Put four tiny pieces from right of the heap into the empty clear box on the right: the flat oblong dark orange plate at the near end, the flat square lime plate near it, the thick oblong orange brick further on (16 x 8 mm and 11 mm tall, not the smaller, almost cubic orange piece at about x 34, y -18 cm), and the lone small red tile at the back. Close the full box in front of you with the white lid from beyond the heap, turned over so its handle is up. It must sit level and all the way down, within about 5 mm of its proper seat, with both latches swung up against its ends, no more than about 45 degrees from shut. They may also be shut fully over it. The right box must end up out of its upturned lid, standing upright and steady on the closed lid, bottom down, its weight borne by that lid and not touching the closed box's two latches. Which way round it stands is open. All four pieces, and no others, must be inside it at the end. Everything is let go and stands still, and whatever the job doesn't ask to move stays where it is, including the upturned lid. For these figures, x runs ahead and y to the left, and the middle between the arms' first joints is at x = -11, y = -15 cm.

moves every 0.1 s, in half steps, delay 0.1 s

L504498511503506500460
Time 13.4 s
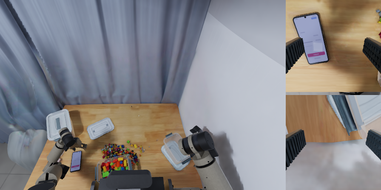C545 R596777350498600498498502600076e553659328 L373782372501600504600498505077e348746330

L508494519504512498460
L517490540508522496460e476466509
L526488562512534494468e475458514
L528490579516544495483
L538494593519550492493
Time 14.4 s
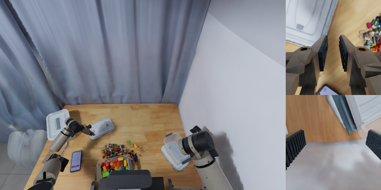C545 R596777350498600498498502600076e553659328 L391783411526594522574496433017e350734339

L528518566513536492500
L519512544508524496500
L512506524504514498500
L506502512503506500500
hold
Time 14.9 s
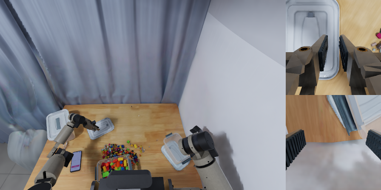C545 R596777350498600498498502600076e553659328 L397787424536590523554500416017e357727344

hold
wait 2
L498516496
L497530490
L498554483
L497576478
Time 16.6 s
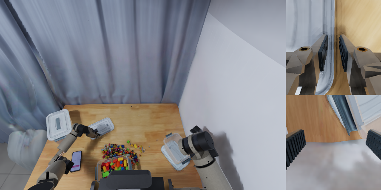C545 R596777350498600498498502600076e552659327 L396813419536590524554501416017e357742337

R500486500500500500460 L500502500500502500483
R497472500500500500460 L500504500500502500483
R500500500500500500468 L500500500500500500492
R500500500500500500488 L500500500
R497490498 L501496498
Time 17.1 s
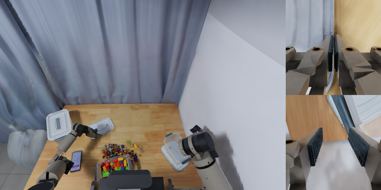C545 R596775350498600498498502600035e552658326 L396812419536590524554501416002e356741337

hold
hold
hold
R500486500 L500488500
R497474500 L500474500
R480454503496506505500 L502448497
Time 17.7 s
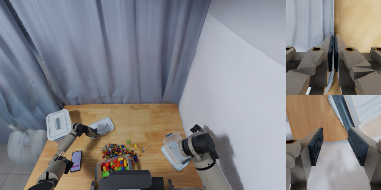C545 R595772350498600498498502600035e552657324 L396810419536590524553501415002e356741338

R464436505493510510500e520456470 L503426492500504500499
R443450510489514514500e530458480 L507414478500510500499
R420466510486520522500 L512404464501514498499
R410478510482524524500 L515402456501518498499
R399486512478526526500 L518402449502520501499
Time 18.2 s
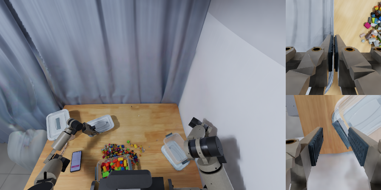C545 R579759351482598488512514598035e556651321 L398788412538590520545500411002e351735338

R387488510476530529500e532496524 L519402444502522501499
R382486511476532532500e536496525 L519402444500524500499
R376486512474534535500 L520408437500526500499
R378488513472536534500 L524414431503526500499
R379488512472538537500 L527428420501530498499
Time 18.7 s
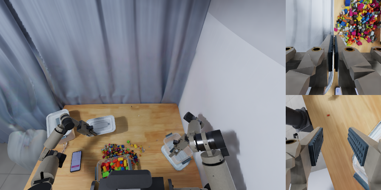C545 R546755355448582477533544583035e563653329 L404761394542590510523500403002e347725340

R377490511470540540500 L530440410500536500499
R379492512466542542500 L533462402502538501499
R379494512465544544500 L535482396500540500499
R383494513465544544500 L531492408500536500499
R386496512464544545500 L527496420501530498499
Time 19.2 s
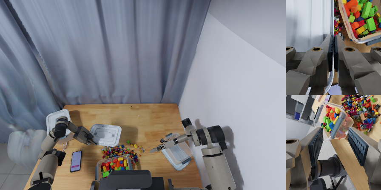C545 R511752359412546486535580548035e569662339 L413750367542590495487500401002e347722341

R389498512464546545500 L518498446500520500499e513512502
R392498511464546545500 L510500470500512500499e512508504
R406500509468540539500 L508498486500506500499
R420502507470534533500 L501500498
R445500504480522523500
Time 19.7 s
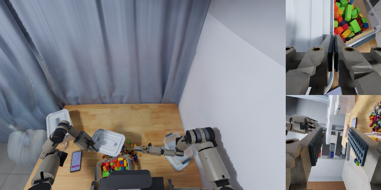C545 R482751363402507519508599508035e570681351 L417749357541590489474500404002e349724342

R467502500489512514500
R484500501495506506500
hold
hold
hold
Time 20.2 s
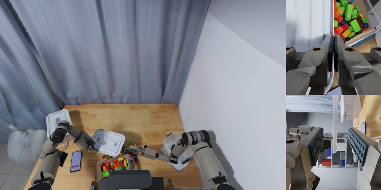C545 R476751364404499527500600500035e568690352 L417750357541590489474500404002e349724342

hold
R489502502
R478502506
R464502508
R453502510500502500500
R453502510
R451502508
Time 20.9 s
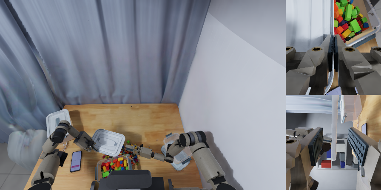C545 R467752366404500528500600501035e564691351 L417750357541590489474500404002e349724342

R462500507499502502500
R474500505e502514504
R486502502e508510506
hold
hold
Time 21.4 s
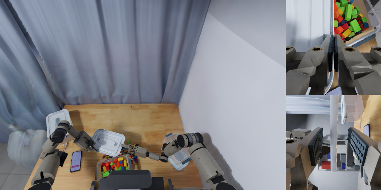C545 R460752368404499529499600500035e562694351 L417750357541590489474500404002e349724342

hold
R500500500500500500465
R500500500500500500465
R500500500500500500478
R500500500500500500490
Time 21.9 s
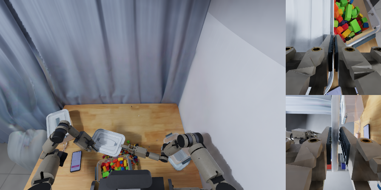C545 R460752368404499529499600500011e562694351 L417750357541590489474500404002e349724342

R500500500500500500490
R500500500500500500490
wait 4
L500500500500500500515
L500500500500500500515
L500500500500500500512
hold
hold
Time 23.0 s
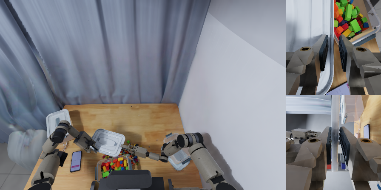C545 R460752368404499529499600500011e561694351 L417750357541590489474500404015e349723342

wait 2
L494488501
L490478503
R501498498511498496490 L478464506500500497500
R502498497522498494490 L468452506
R505496494546496489490e500498500 L457466500498500493500
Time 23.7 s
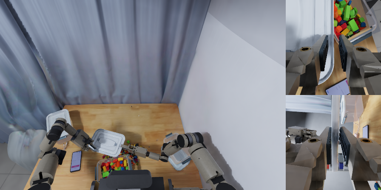C545 R460752367404499528501600507011e561693350 L413743357542590488473500404015e346720341

R506496489568494483490e497490498 L445482496497500488500
R508494489584492478490 L437502490496502485500
R511494486595490474490 L431516486494502481500
R511492486595490476490 L432526477492500477500
R512494484597488478490e493478490 L434534471492502474500
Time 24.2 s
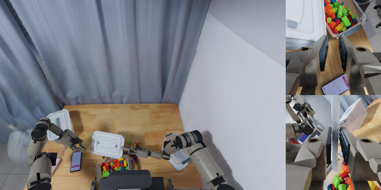C545 R462750364402500520515564575011e557688347 L396742355555582484471500404015e334724331

R514498481597486480490e501484496 L451544458490502470500e453554420
R514496481598484483490 L470550447488502469500e464560415
R517500478596480485490 L484554445489502472500
R520504473597478488490 L498556443489502472500
R522512471597476490490e503494500 L498540459493502480500
